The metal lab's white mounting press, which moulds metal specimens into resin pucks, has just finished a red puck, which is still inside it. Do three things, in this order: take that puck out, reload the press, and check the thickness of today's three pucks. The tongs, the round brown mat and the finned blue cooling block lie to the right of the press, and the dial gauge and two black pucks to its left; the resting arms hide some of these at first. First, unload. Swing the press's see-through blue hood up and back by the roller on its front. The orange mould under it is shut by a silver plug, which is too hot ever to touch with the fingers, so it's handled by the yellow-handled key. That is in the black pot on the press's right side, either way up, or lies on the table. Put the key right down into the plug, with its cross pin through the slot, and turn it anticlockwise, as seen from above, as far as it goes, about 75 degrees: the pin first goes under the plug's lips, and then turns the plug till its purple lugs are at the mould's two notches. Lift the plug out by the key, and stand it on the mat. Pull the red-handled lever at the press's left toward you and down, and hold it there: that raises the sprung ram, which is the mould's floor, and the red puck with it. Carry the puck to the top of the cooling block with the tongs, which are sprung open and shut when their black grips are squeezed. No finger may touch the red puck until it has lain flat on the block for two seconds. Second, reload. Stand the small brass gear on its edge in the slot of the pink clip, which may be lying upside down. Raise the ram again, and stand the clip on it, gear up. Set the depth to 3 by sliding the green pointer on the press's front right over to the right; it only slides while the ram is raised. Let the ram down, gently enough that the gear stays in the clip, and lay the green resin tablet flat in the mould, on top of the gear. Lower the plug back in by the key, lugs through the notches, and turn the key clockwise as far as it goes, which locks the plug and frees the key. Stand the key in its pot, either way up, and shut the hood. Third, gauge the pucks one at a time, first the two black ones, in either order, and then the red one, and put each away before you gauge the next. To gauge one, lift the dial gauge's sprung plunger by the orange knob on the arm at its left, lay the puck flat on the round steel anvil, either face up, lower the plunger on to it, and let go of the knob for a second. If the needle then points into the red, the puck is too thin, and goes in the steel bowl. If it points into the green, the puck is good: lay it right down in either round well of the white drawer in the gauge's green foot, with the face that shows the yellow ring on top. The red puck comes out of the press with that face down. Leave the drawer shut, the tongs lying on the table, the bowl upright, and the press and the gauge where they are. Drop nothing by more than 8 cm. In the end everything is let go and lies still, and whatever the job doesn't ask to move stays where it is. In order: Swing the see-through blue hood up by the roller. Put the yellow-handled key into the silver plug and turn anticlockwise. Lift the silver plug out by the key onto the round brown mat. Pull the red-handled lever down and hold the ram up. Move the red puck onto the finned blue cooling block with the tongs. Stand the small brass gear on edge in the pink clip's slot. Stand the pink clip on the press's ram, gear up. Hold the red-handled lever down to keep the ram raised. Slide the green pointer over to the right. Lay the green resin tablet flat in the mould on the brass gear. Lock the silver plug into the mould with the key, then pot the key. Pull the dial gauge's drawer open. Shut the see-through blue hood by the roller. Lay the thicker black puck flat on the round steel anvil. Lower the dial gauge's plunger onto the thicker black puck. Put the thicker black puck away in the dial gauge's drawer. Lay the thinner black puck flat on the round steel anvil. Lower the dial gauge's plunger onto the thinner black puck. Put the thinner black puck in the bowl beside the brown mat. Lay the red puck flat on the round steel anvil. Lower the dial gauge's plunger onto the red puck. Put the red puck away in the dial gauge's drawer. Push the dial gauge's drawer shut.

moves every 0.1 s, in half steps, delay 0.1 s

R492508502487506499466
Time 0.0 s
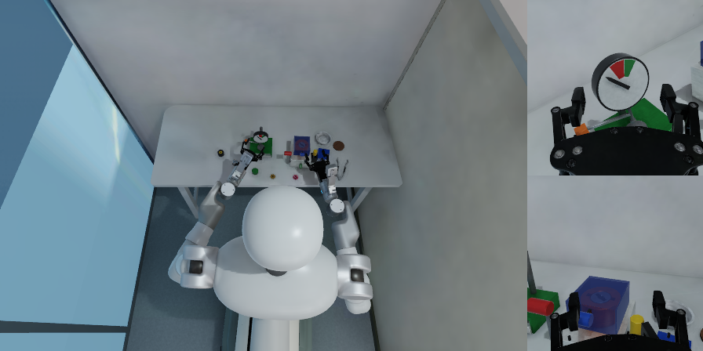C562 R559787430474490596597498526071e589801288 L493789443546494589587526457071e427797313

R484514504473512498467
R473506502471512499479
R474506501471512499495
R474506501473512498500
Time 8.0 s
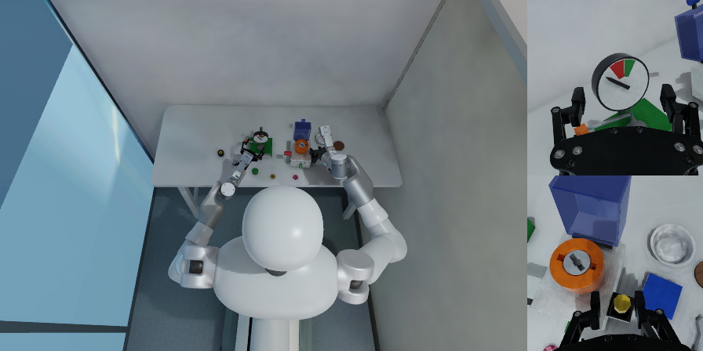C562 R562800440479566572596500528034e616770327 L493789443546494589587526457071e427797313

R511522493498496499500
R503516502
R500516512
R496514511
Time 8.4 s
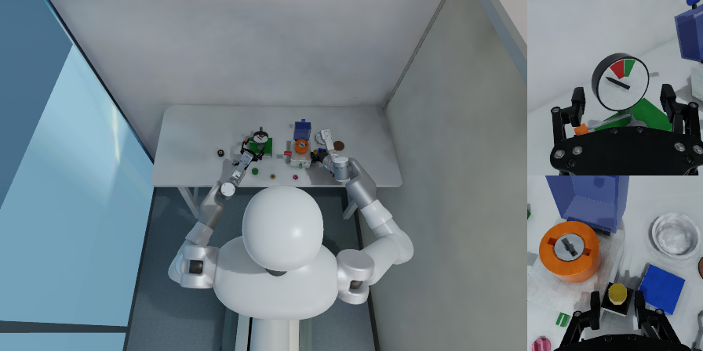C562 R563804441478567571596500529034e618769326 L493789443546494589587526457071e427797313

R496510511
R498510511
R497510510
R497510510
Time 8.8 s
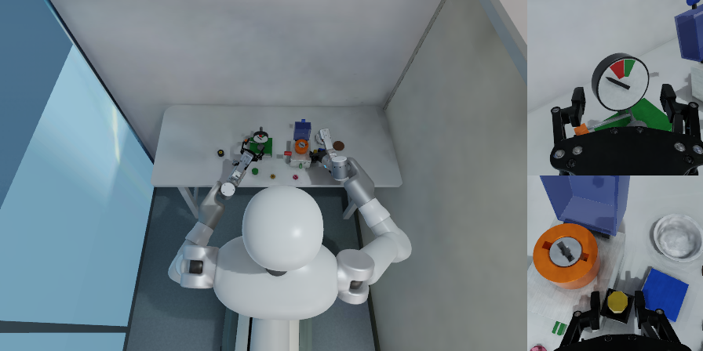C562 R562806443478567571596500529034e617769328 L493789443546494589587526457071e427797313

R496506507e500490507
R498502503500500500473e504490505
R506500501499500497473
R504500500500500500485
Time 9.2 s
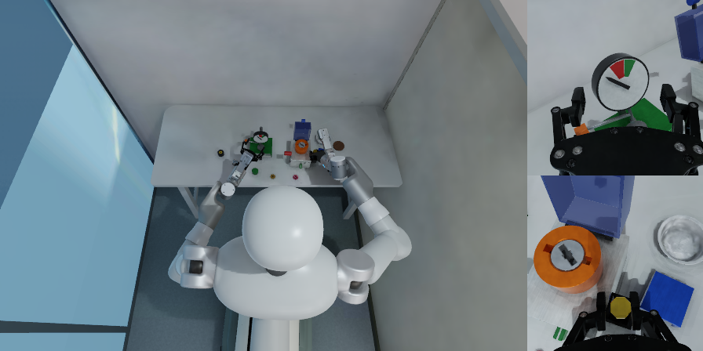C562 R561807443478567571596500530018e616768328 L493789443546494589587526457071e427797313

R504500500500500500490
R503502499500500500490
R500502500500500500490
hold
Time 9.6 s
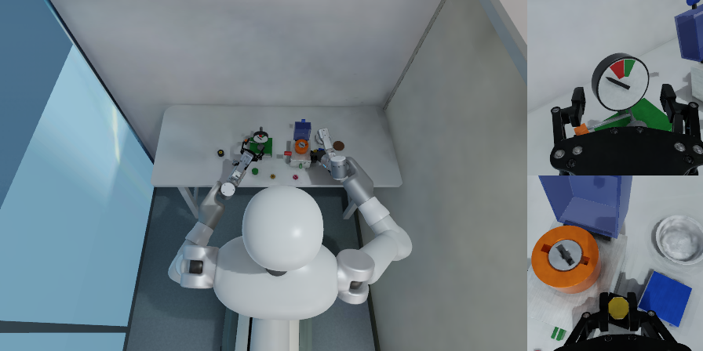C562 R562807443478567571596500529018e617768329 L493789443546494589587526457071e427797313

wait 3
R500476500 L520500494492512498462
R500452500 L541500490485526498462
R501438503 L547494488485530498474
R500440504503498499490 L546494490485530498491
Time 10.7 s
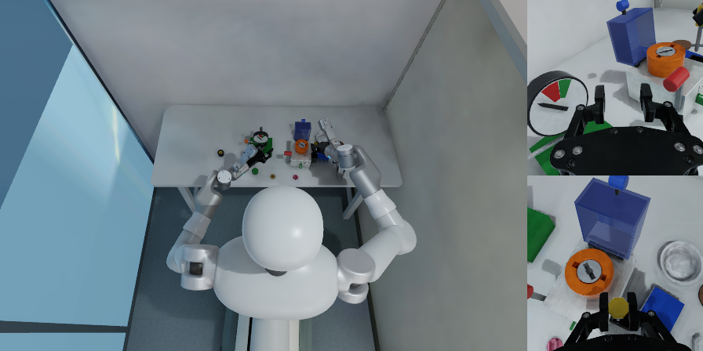C562 R558788444466567566589501546018e618757333 L510790438575509565564509424032e426792324

R469458521501468498490e498434534 L547496491483528497500
R472458523502470497490 L547498491485530498500
R479474515501484498490 L528494496491518499500
R482480515500484500490 L509496501
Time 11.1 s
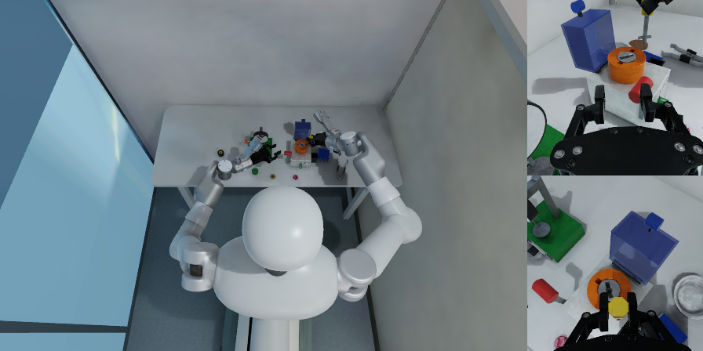C562 R552781448454567558578500562018e617747339 L518789437586514549550500413032e427789331

R473484514500478500490
R479480515503482499490
R482498510500484500490
R488510509500486500490
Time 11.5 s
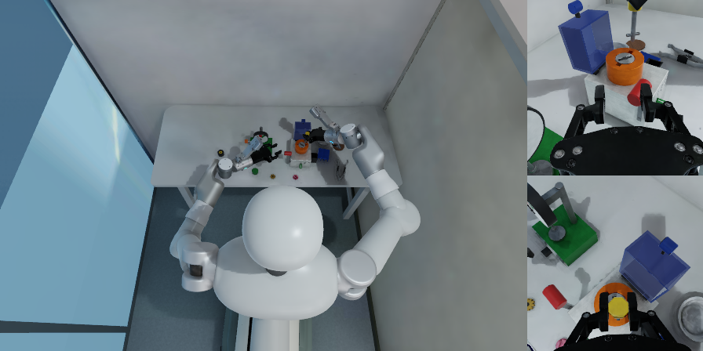C562 R548780450446567551568500573018e614743343 L519789437586514549549500413032e428789332

R489512507500488500490
R491508506500490500490
R490508505501490498490
R493504503
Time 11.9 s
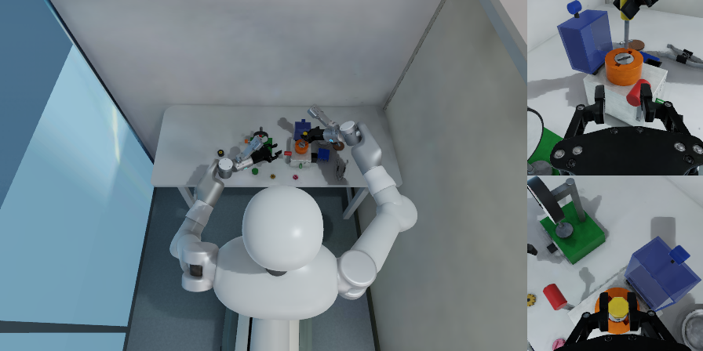C562 R546782451442567546562500579018e611742345 L519789436586514549549500413032e428789332

R496504502
R499508502
R497508501
R498506499
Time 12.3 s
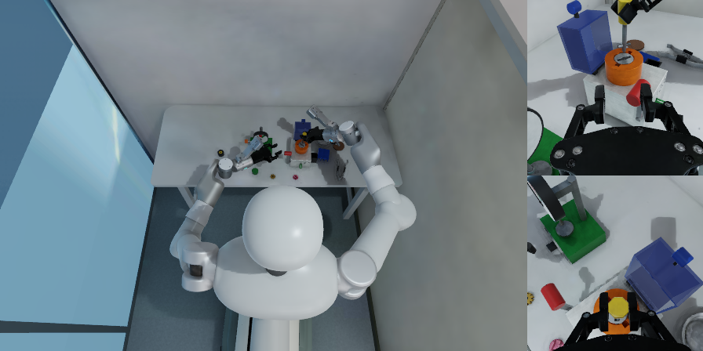C562 R546784451442567546561500579018e611742346 L519789436586514549549500413032e428789332

R497500501
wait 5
R497502501
R497506501
R498510499
R501514498
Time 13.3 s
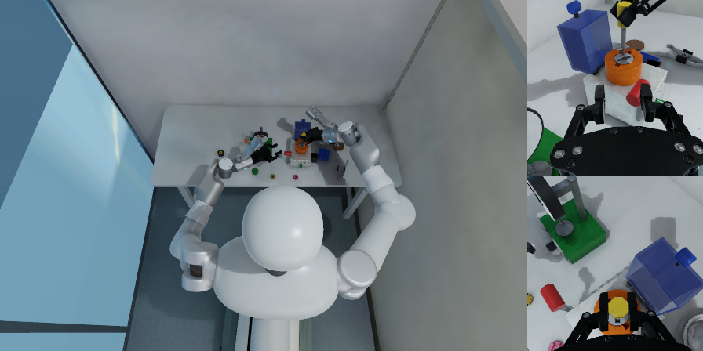C562 R545785451442567546561499579018e610743346 L519789436586514549549500413032e428789332

R501516498
R501516498
R502512501
R502514501
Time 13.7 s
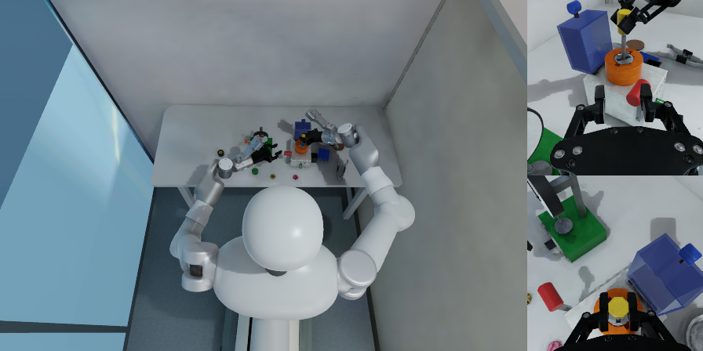C562 R545787451442567546561499579018e610744346 L519789436586514549549500413032e428789332

R501516498
R503514499
R503514499
R500516500
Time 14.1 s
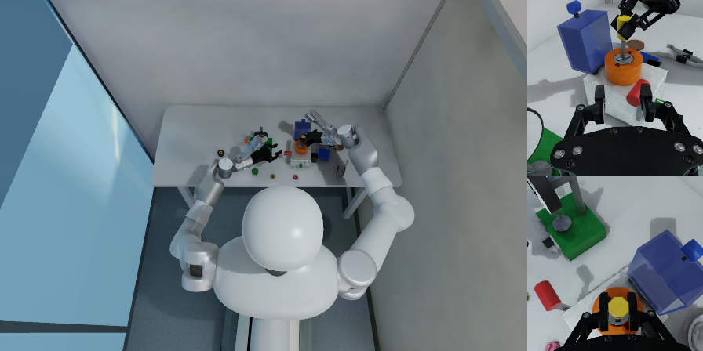C562 R545789451441567546561499579018e610744346 L519789436586514549549500413032e428789332

R501514498
R501506498
hold
hold
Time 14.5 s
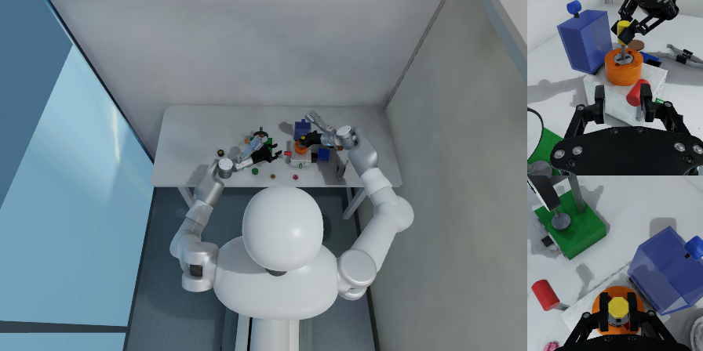C562 R545791451441567546561499579018e610745346 L519789436586514549549500413032e428789332

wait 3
R502502501500500500520
R502502501500500500520
R502502501499500502514
hold
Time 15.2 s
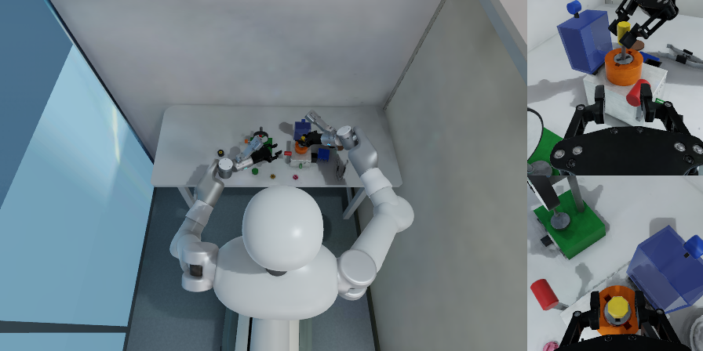C562 R545791451441567546561500579036e610745346 L519789436586514549549500413032e428789332

hold
R497498498
hold
R500500500500516500500
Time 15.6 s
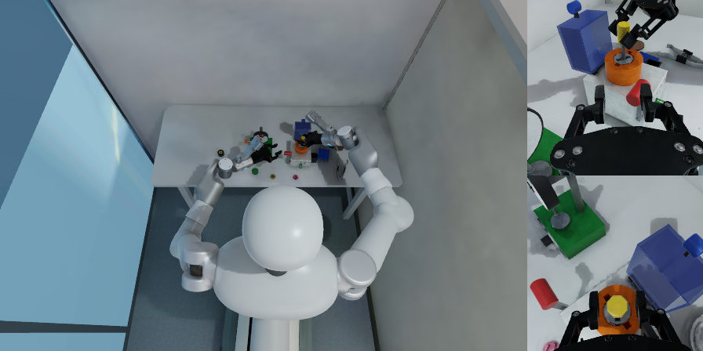C562 R545791451441567546561500579036e610746345 L519789436586514549549500413032e428789332

R502500501500532500500
R499500497500536500500 L494504499489494491508
R498498499500536500500 L489506498476490481508
R498498496500536500500 L485506498471488478505
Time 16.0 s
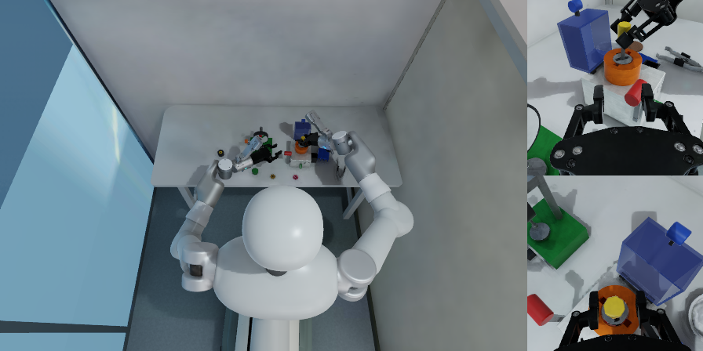C562 R547791452456567560580499560036e611752343 L518790436586513550551489415038e429790330

R495498497501536503500 L485504498473488479500
R493500496501536503500 L485504498473488479500
R497500498499536502500 L485506498471488478500
R492498498499536502500 L483506497473488479500
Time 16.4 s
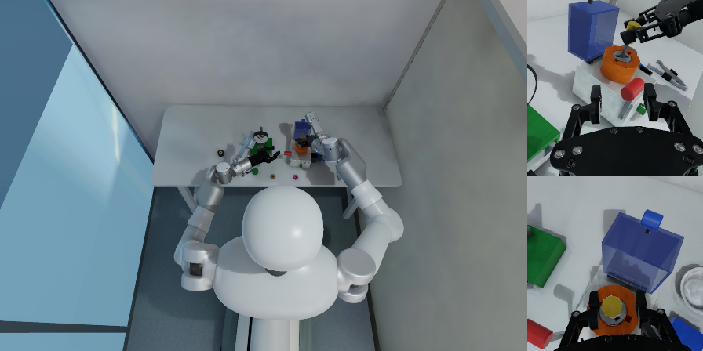C562 R547791452475567570594499534036e606762342 L515791435583510554554462424039e431794325

R495498497502536501500 L483506497473488479500
R495500497501536503500e463524508 L482506499470488480500
R497500498499538502500e459514513 L485506498472488481500
R500498500501538498500 L485504498473488479500
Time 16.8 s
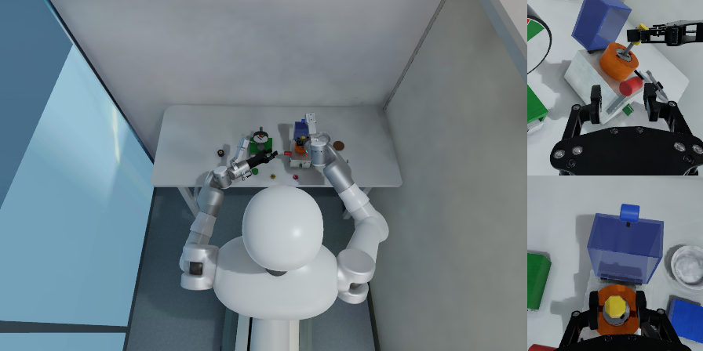C562 R548791452496567574600499506036e597769343 L512792435581510558552440439039e436798320

R496500500500536500500 L485506498471488478500
R498502499499536502500 L482506499473486479500
R497500501501536503500 L483504497473488479500
R500502500499522502500 L483506497471488478500
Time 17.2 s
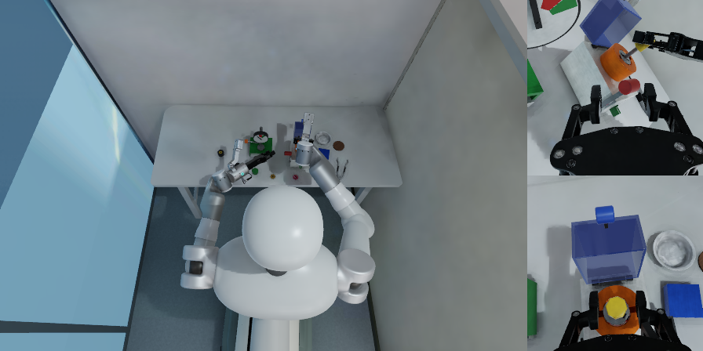C562 R548791452516567573598500478036e587771346 L510793434577510562545421458039e442801316

Re486500503 L488504500484492488500e510506487
R503498502 L489504498484492488500
Re500500500 L491506499487494494500e497502493
L489504498484492488500
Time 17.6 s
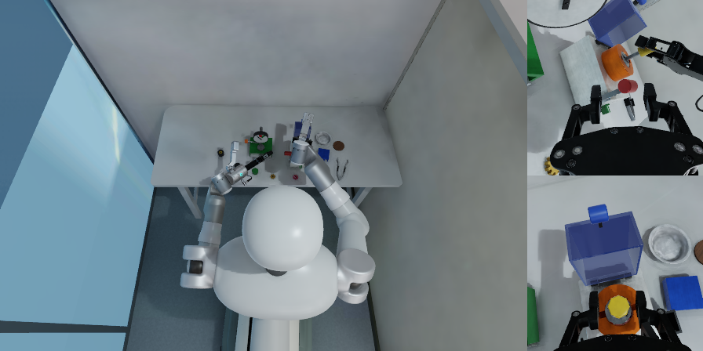C562 R547792452518567572597500476036e584771347 L508794433575511565538412471039e445802313

R502496501e502498501 L489506498488494493500e495502492
Re502500501 L496504500e480498498
L491506499488496493500
Re503500499 L491506499488496493500e496500495
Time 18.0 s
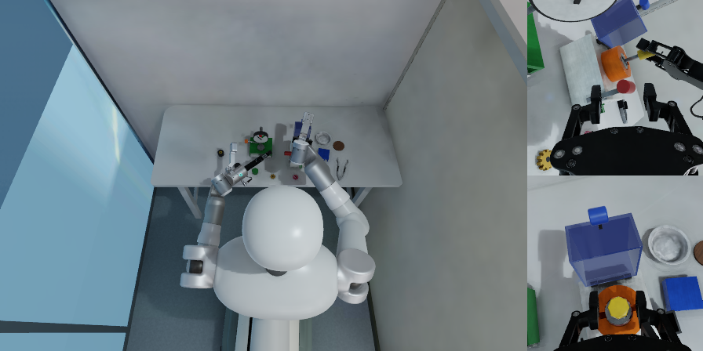C562 R547791452518567572597500476036e584771347 L507794433574512566533408480039e444802312

L489504498483492490500
Re503500499 L491506499487494494500e494500494
L490504497484494488500
Re503500499 L490508497488496493500e491500495
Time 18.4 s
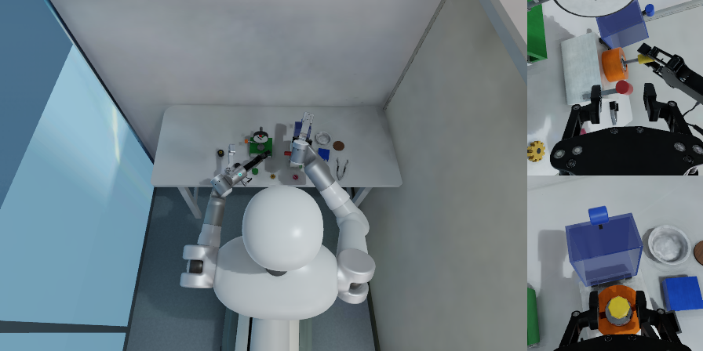C562 R547791452518567572597500476036e584771347 L505795433572514568526404491039e445802311

L489504498486492489500
Re503500499 L492504498488494493500e490500494
L489504498484494488500
L486510496474492485500
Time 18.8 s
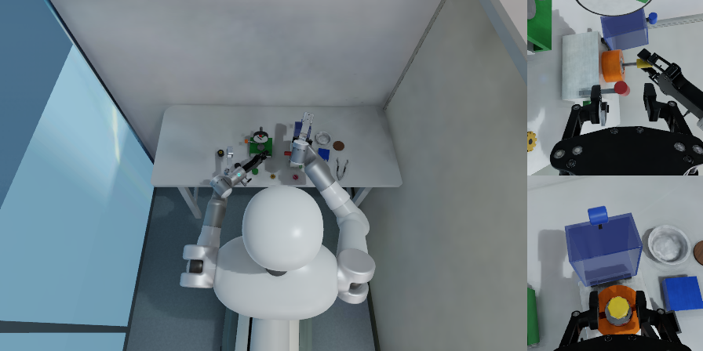C562 R547791452518567572597500475036e584771347 L504795432571515569519402502039e444803309

Re503500499 L489506498483492490500e495500492
L489504498484492488500
L490508497488496493500
L489506498483494490500
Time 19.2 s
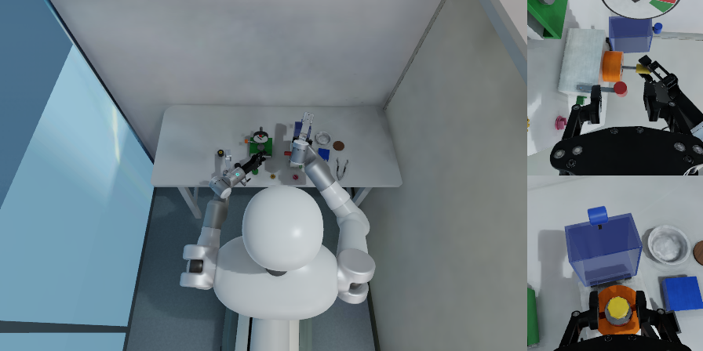C562 R547791452518567572597500475036e584771347 L503796432569517570509402515039e444803308

Re503500499 L491504499486494492500e485498498
L489502498486494489500e484498495
L491506495488496493500
L494504499
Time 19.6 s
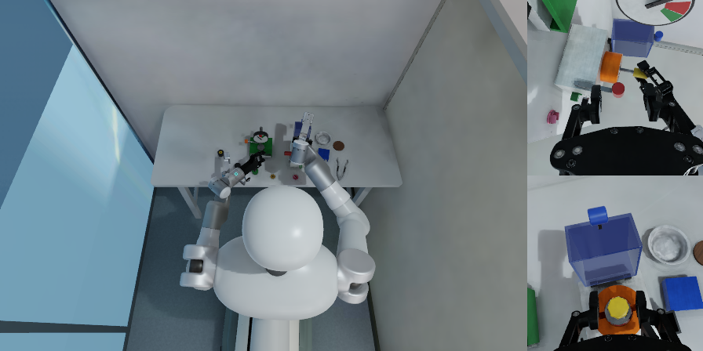C562 R547791452518567572597500475036e584771347 L501797431568519571501403526039e444803307

L497504498
L496504500
L496502500
hold
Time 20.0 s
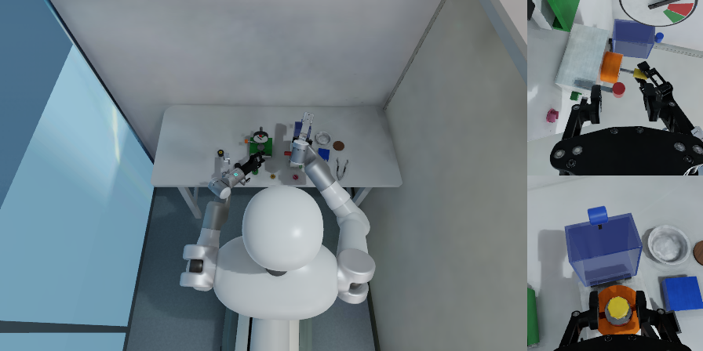C562 R547791452518567572597500475036e584771347 L501797431568519571501403526039e444803307

hold
hold
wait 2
R500500500500500500471
R500500500500500500471
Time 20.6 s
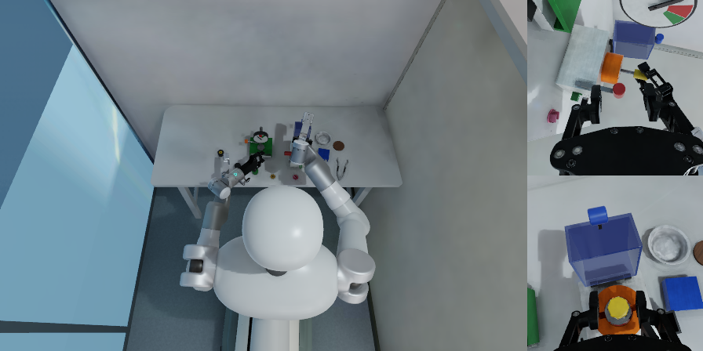C562 R547791452518567572597500475025e584771347 L501797431567520571501403526039e444803307

R500500500500500500483
R500500500500500500489
R500500500500500500489
R500500500500500500489
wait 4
R500500500500484500490
R498500499500468500490
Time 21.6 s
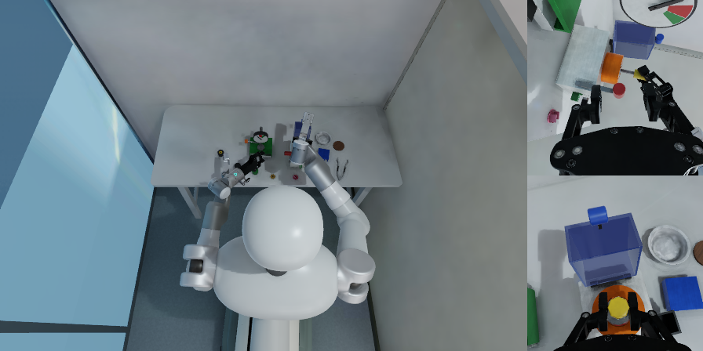C562 R547791452515567573598500480019e587770346 L501797431567520571501403526039e444803307

R498500499501464498490
R498500499501466498490
R501500498500466500490
R499500497500464500490
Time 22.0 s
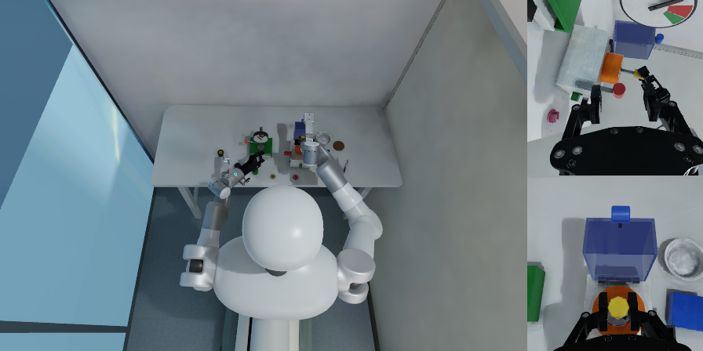C562 R547791452495567574600500507019e597768344 L501797431567520571501403526039e444803307

R498500499501464498490
R498500499501464498490
R501500498498466499490
R501500498498466499490
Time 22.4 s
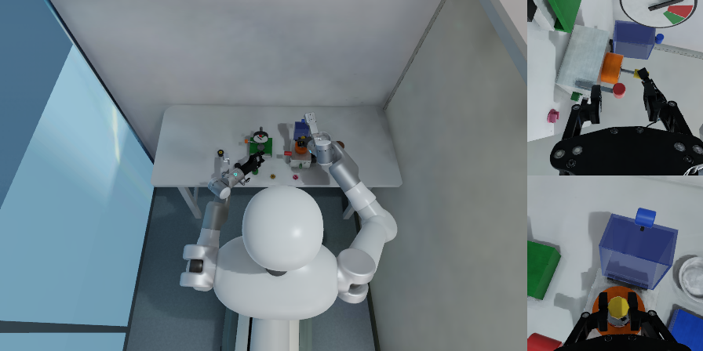C562 R546791452475567570594500533019e607761342 L501797431567520571501403526039e444803307

R501500498500466500490e535448500
R501500498500466500490e528446503
R501500498499464497490
R500500500499464497490
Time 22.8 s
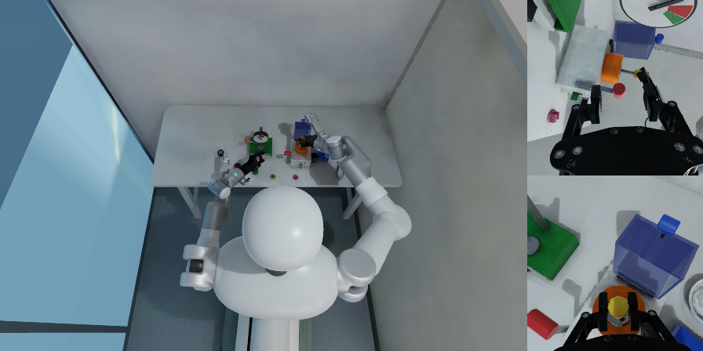C562 R545791451457567561582500557019e612752342 L501797431567520571501403526039e444803307

R500500500500466500490
R503500499500466500490
R500500500501466498490
R500500500501466498490
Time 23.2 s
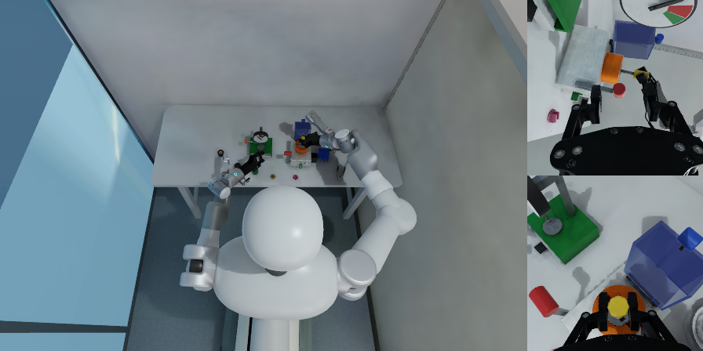C562 R545791451443567548564500577019e611745345 L501797431567520571501403526039e444803307

R500500500498472499490
R501502503498478499490
R499500502500478500490
R500500500500476500490
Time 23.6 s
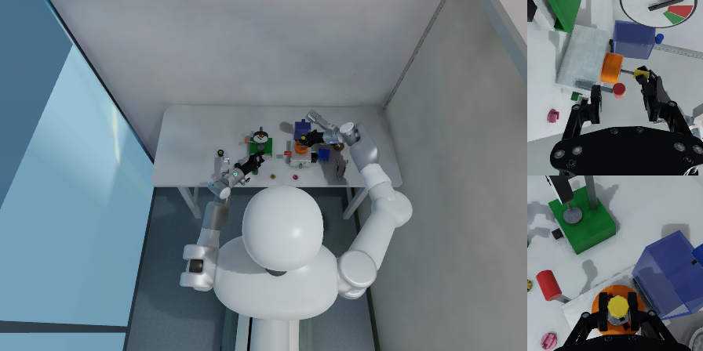C562 R545791450434567535547500588019e605741350 L501797431567520571501403526039e444803307

R500500500501478498490
R499502502501478498490
R500500500500500500490
R500500500500500500490
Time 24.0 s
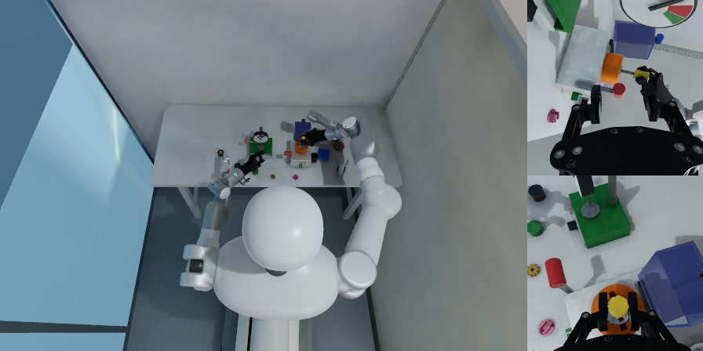C562 R545791451432567529539499592019e598740354 L501797431567520571501403526039e444803307

R500500493502490501490
hold
hold
hold
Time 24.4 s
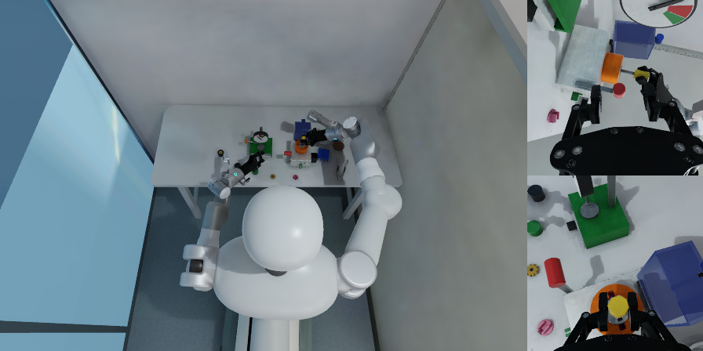C562 R546791450430566527535499594019e599739353 L501797431567520571501403526039e444803307

R498482499
R498460499
R498450499
R500452500500502500490
R515444507500516500490 Le486498503
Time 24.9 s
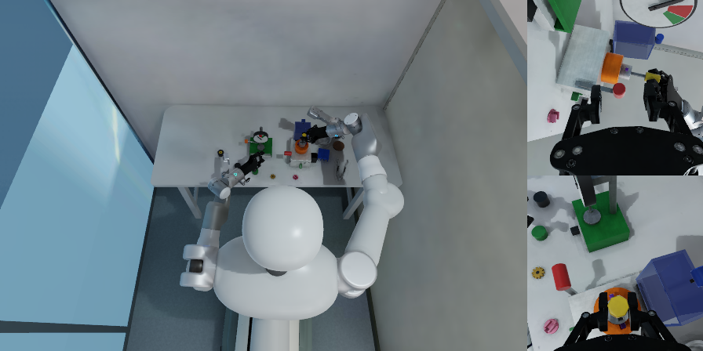C562 R546783450431567527535499594019e601736353 L501797431567520571501403526039e443803307

R528434512502526501490 Le484496504
R522454506502516501490 L504498500
R525478508502520501490 L503496502
R542490516499532502490
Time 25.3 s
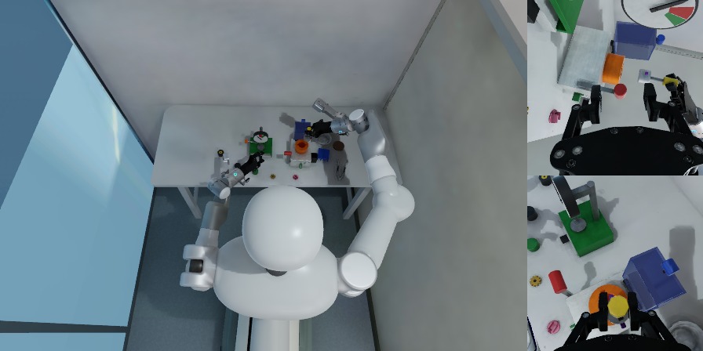C562 R551774453436567539551499586019e607734349 L501797431567520571501403526039e442803307

R558506516499534502490
R555522517500534500490
R556534515499534502490
R555534514499532502490
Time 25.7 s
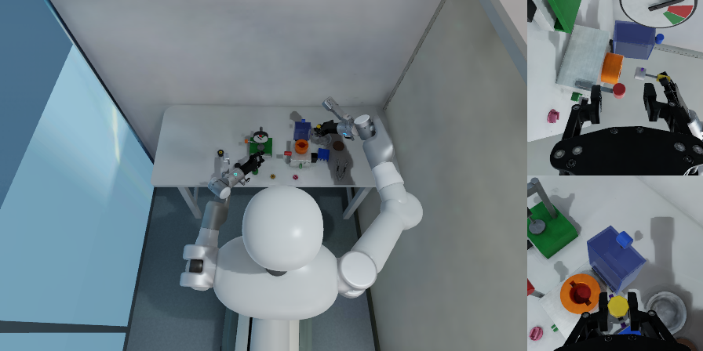C562 R564778457448567554572499569019e614737344 L501797431567520571501403526039e442803307

R536524510500520500490
R534522509500520500490
R547528515499530502490
R537524508499520502490
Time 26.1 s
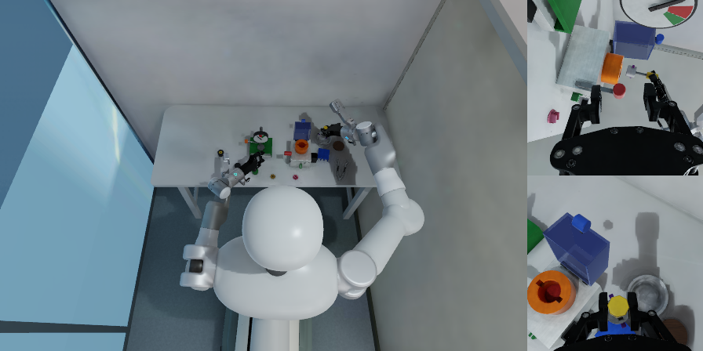C562 R574784460461567563584499554019e616742342 L501797431567520571501403526039e442803307

R534524509499520502490
R550528518502530501490
R536524510500520500490
R533526508499520502490 Le490498501
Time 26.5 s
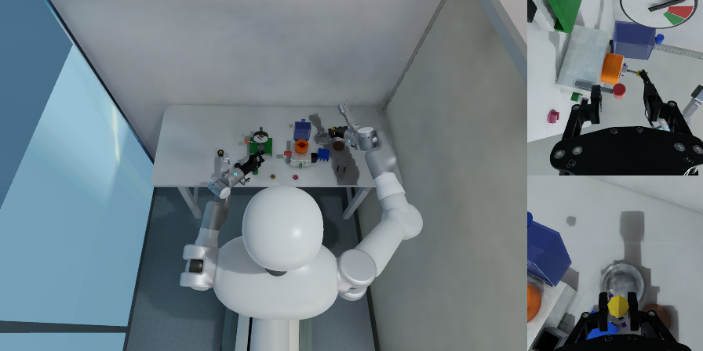C562 R582789463471567568592500540019e617746340 L501797431567520571501403526039e442803307

R549530516499530502490 Le490498501
R533528508497520501490
R529530510500520500490
R542538516502530501490
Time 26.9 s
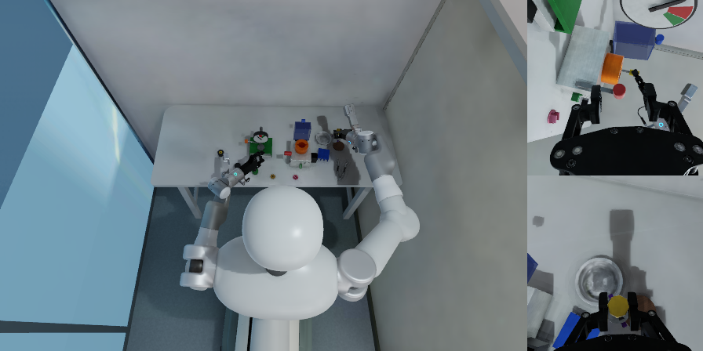C562 R591794466484567573597499523019e616750340 L501797431567520571501403526039e441802307

R528532508499520502490
R520536505499518502490
R529550510500526500490
R519544504499518502490
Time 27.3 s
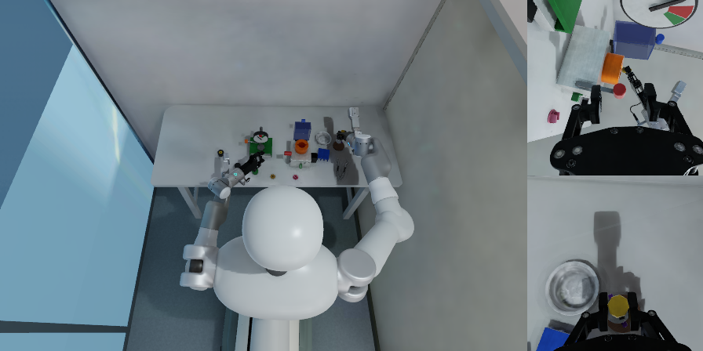C562 R598803468497567574600499504019e613755340 L501797431567520571501404526039e441802308

R502532501e486524501 L529500501
R501532503e488522500 L560502506
R496534500 L559500503
R500514500e497504501 L528498500e493496512
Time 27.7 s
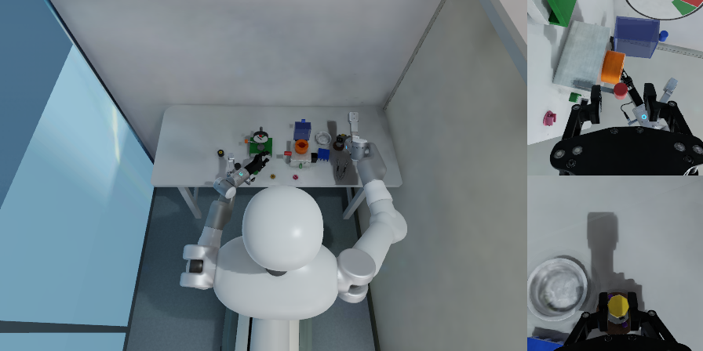C562 R599810468498567574600500502019e611759340 L509798432567520571501403526039e444803309

L536500503e495496516
L559504507
L559498503
Re500502500 L528496500e493496515
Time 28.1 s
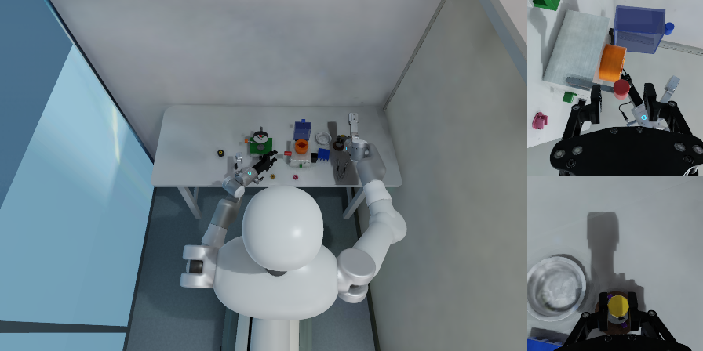C562 R599810468498567574600500502019e610759340 L518798433567520571501403526039e445802312

L526500507e491494518
L536506510
L543502507
L532500505
